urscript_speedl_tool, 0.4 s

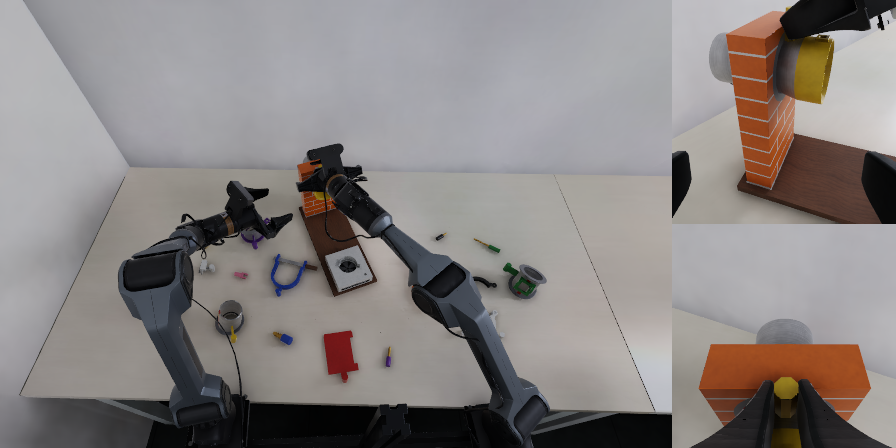R -39 722 667, -30 50 81, 94 0 35, 13. L -157 771 592, 73 29 62, 64 1 -77, 98. Camera 929, 0 82 57, 100 0 0

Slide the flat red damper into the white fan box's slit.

speedl(in_tool([0.003, -0.002, 0.000, 0.00, 0.01, 0.00]), a=5) # right
rq_move(183) # right
speedl(in_tool([0.000, 0.000, 0.000, 0.00, 0.00, 0.00]), a=5) # left
rq_move(0) # left
